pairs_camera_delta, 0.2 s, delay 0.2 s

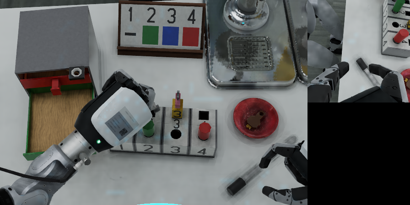R 204 135 733, -67 32 66, -5 -92 40, 33, tips 11 108 170, 8 162 177, -1 112 105, -22 117 102, -41 128 102. L -43 -22 773, 11 -36 93, 85 -45 -28, 10, tips 13 119 159, 19 150 172, 17 111 102, 38 117 97, 57 126 94. Camera 843, -3 -48 -88

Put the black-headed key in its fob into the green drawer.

R: position x=+0 y=+0 z=+0 grip=+4 thumb thumb_x=+0 thumb_y=+1 thumb_z=+0 ring ring_x=+0 ring_y=+0 ring_z=+0 little little_x=+0 little_y=+0 little_z=+0 | L: position x=-22 y=-2 z=-13 rotation rx=-2.7 ry=+7.7 rz=-19.0 grip=-10 thumb thumb_x=+0 thumb_y=+0 thumb_z=+0 little little_x=+0 little_y=+0 little_z=+0
